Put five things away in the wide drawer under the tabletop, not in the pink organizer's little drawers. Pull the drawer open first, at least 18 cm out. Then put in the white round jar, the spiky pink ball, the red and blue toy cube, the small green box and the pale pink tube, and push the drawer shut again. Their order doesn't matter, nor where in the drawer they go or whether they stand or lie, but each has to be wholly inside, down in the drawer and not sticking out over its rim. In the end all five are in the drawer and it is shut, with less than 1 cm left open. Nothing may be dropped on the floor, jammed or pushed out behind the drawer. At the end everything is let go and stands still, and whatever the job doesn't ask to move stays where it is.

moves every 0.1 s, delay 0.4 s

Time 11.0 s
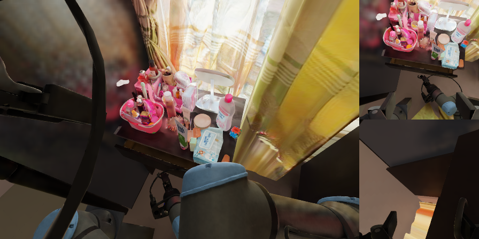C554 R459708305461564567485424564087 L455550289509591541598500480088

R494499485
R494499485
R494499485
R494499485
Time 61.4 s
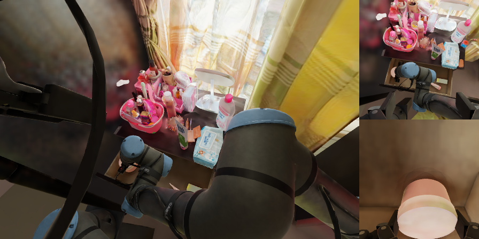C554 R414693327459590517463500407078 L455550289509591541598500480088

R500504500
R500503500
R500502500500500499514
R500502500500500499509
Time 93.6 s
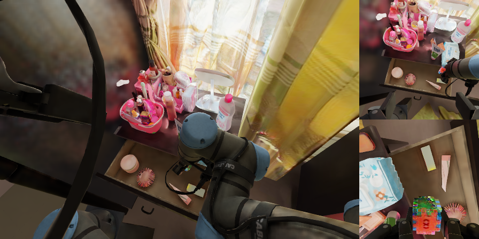C554 R487655307486598512438500422040 L455550289509591541598500480088

R461575499500486500490
R477551498500491500490
R490523498499496500490
R497506499
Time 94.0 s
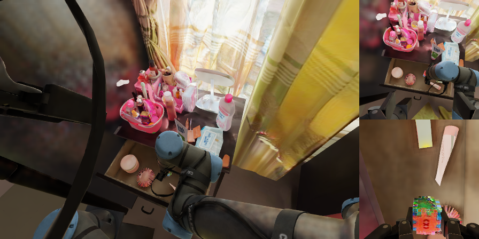C554 R464685310483598509456500410039 L455550289509591541598500480088

hold
hold
hold
R501504500
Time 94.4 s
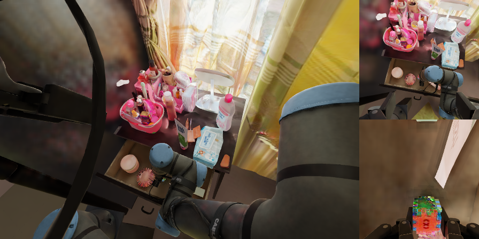C554 R458697309483598507463500407039 L455550289509591541598500480088

R500507500
R500510500
R501510500
R500508500
R500507500
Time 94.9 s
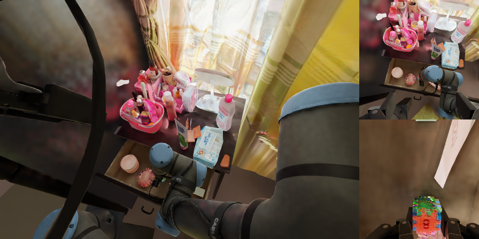C554 R458699309483598507463500407039 L455550289509591541598500480088

R500504499500500500523
R500502500500500500523
R500500500500500500523
R500500500500500500519
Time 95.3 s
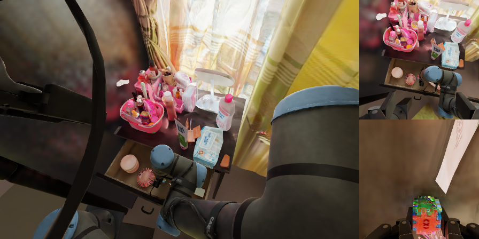C554 R458702309483598506463500407039 L455550289509591541598500480088

R500500499500500500507
hold
hold
hold
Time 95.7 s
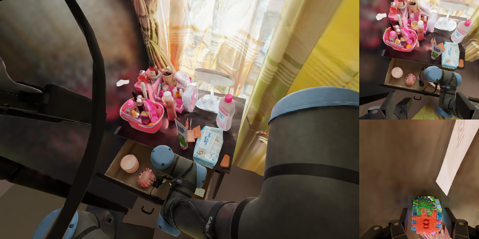C554 R458702309483598507463500407063 L455550289509591541598500480088

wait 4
R500495500500500500524
R500491500500500500524
R500487500500500500524
R500487500500500500512
R500486500
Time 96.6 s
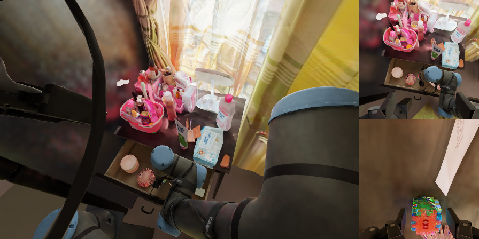C554 R458702309483598506463500407063 L455550289509591541598500480088

R500487500
R500487501
R500487501
R500491501
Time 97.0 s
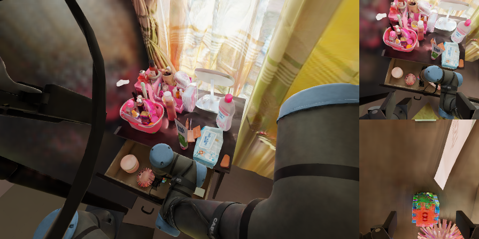C554 R458697309483598506463500407087 L455550289509591541598500480088

R499495501
hold
hold
hold
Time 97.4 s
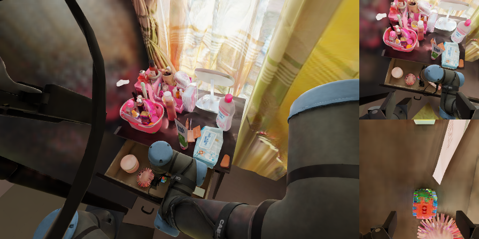C554 R459693309483598506463500407087 L455550289509591541598500480088

hold
R502484494505501499500
R508450479515504499500
R516421467524506501500
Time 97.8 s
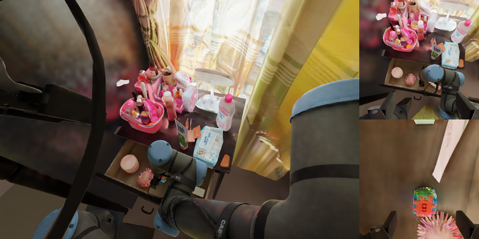C554 R458693309483598507462500407087 L455550289509591541598500480088

R517426470522506503500
R510461485511503503500
R503491495
R501502499
R501502500
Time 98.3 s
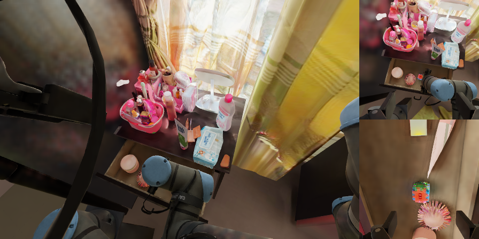C554 R463671300483594530457521412087 L455550289509591541598500480088

R501502500
R501502500
R501502500
R501502500
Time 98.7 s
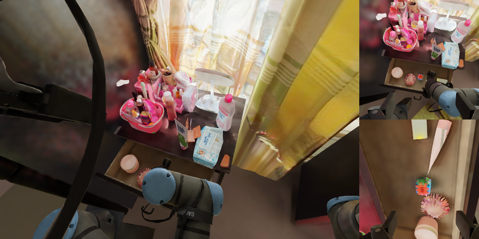C554 R463668299482593532456522413087 L455550289509591541598500480088

R501502500
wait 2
R499504483498500498500
R498512442494498496500
R501520394488496492500
R511522369486496490500
R522519378488497488500
R522512415492498491500
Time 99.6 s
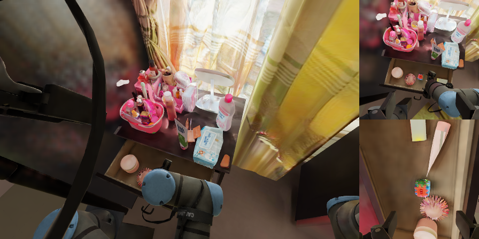C554 R463670292485594529457520412087 L455550289509591541598500480088

R512505460496499496500
R503500490
hold
R499498499
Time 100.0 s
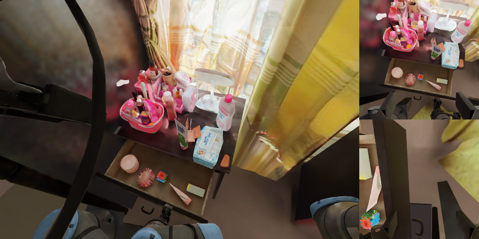C554 R469678250497599514463512408087 L455550289509591541598500480088

hold
hold
hold
hold
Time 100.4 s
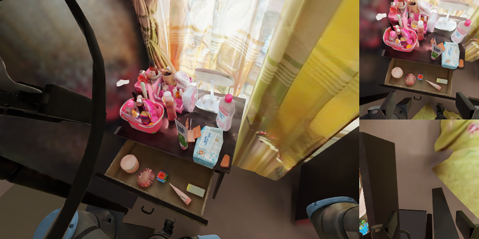C554 R470678247497599513463511408087 L455550289509591541598500480088

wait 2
R502510502504500498500
R508534505513498492500
R516562511524495486500
R522576515533492483500
R522572518536489485500
R519556516533487489500
R513535511523490493500
R506515505511495497500
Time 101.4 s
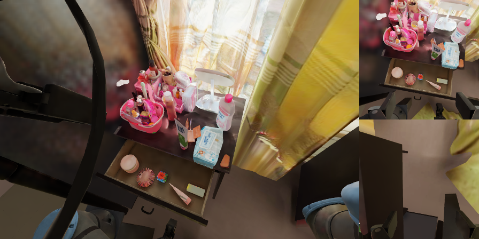C554 R474695250509592538471538412087 L455550289509591541598500480088

R503504501503499499500
hold
hold
hold
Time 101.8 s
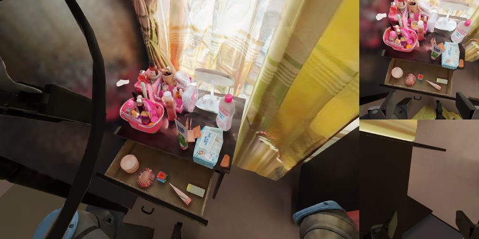C554 R479710255511574566487567427087 L455550289509591541598500480088

hold
R503501506
R505501511
R506500516
R506500516
R506500516
R506500515
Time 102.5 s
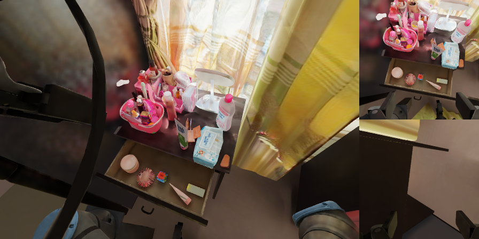C554 R480711257511574566487567427087 L455550289509591541598500480088

R507500516
R507500516
R507501516
R507501516
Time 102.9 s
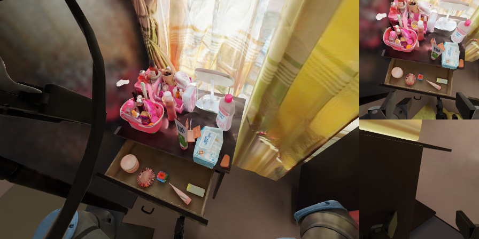C554 R482711262511574566487567427087 L455550289509591541598500480088

R507501516
R507500516
R507501516
R507501516
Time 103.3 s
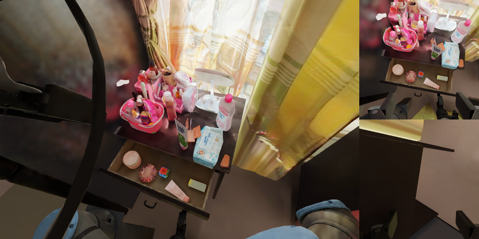C554 R484710267511574566487567427087 L455550289509591541598500480088

R507501516
R507501516
R508501516
R508501516
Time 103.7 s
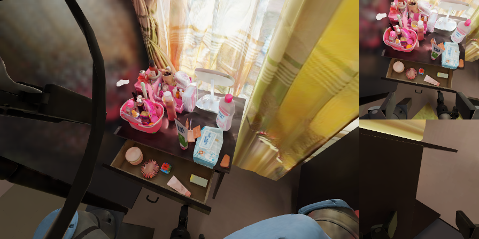C554 R486710272511574566487567427087 L455550289509591541598500480088

R508501516
R507501516
R507501516
R507501516
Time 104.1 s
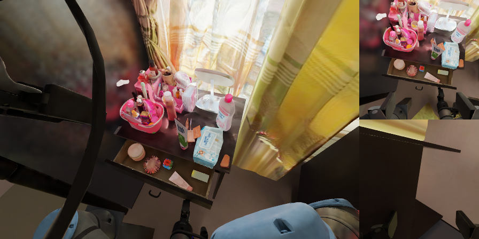C554 R488710277511574566487567427087 L455550289509591541598500480088

R507501516
R507501516
R508501516
R508501516
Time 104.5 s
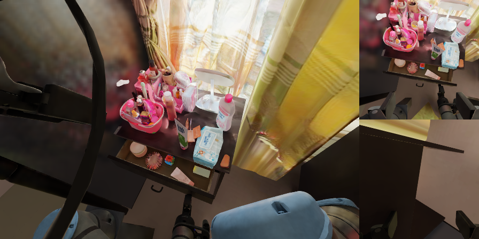C554 R490710283511574566487567427087 L455550289509591541598500480088

R508501515
R507501515
R507501516
R507501516
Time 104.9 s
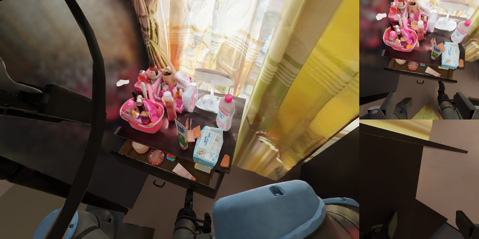C554 R493710289511574566487567427087 L455550289509591541598500480088

R508501516
R508501515
R508500516
R508500516
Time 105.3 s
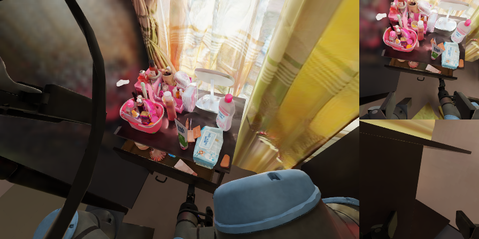C554 R495711294511574566487567427087 L455550289509591541598500480088

R508501516
R508501516
R507501515
R507501516
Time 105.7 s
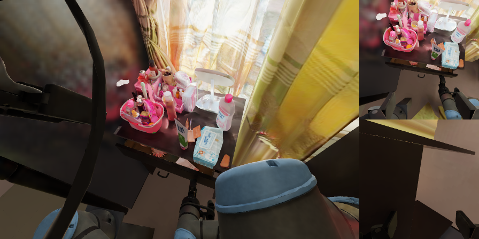C554 R497710299511574566487567427087 L455550289509591541598500480088

R507501515
R507501516
R507501515
R507501515
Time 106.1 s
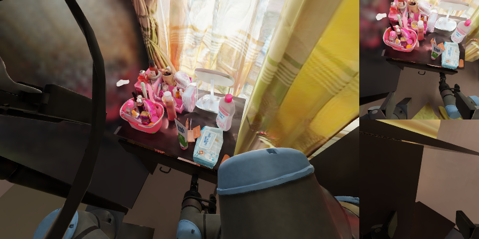C554 R499710304511574566487567427087 L455550289509591541598500480088

R505501510
R503501507
R502501505
R502501504
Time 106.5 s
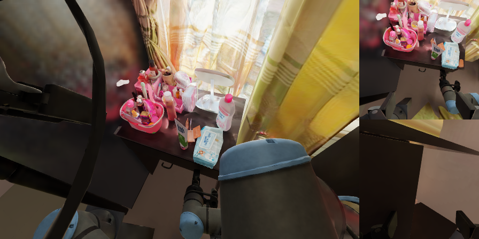C554 R501710310511574566487567427087 L455550289509591541598500480088

R501501502
R501501501
hold
R499501497
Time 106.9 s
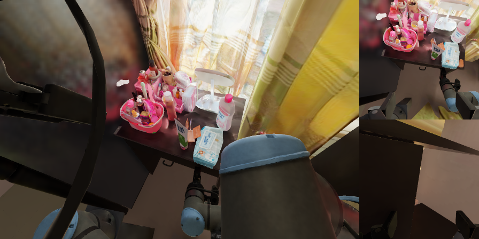C554 R502710311511574566487567427087 L455550289509591541598500480088

R498501493
R497501491
R497500491
R497499492
R497499493
R497499494
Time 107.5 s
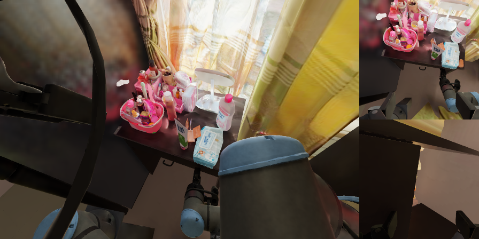C554 R501711309511574566487567427087 L455550289509591541598500480088

R498500496
R498500496
R499500496
R498500495
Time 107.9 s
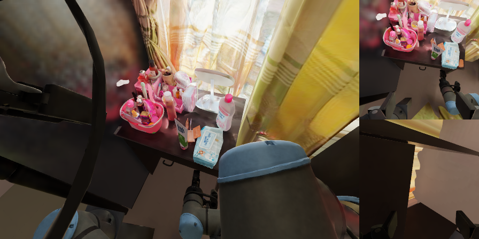C554 R500711307511574566487567427087 L455550289509591541598500480088

R499500495
R499500496
R499500496
R499500497
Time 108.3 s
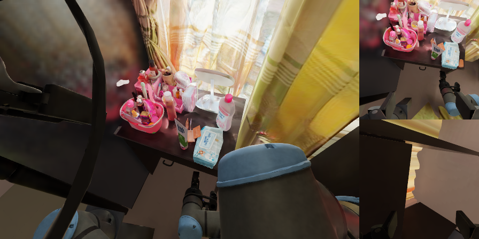C554 R500711305511574566487567427087 L455550289509591541598500480088

R499500497
R498496496
R498492495
R498493496
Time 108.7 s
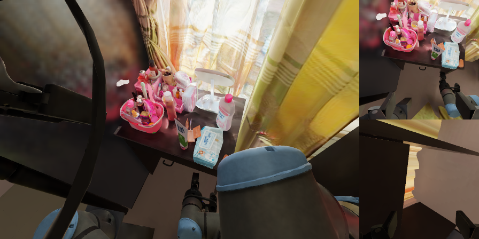C554 R499711304511574566487567427087 L455550289509591541598500480088

R500497499
hold
hold
hold
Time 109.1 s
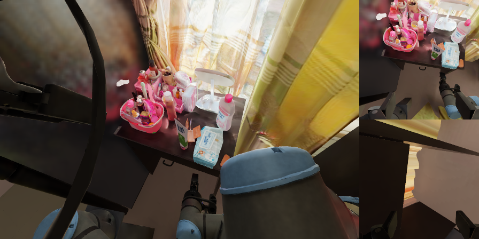C554 R498709303511574566487567427087 L455550289509591541598500480088

hold
hold
hold
hold
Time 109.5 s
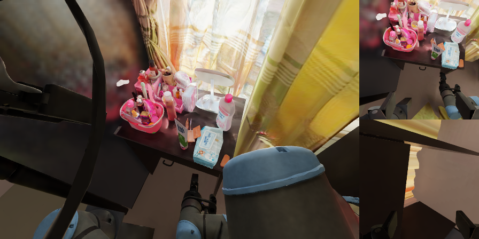C554 R498709303511574566487567427087 L455550289509591541598500480088

hold
hold
hold
hold
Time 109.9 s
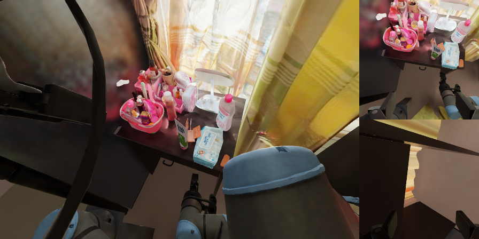C554 R499709303511574566487567427087 L455550289509591541598500480088

hold
hold
hold
hold
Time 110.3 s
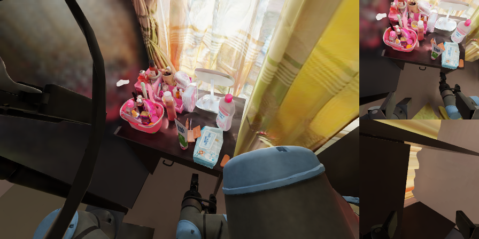C554 R499709303511574566487567427087 L455550289509591541598500480088

done
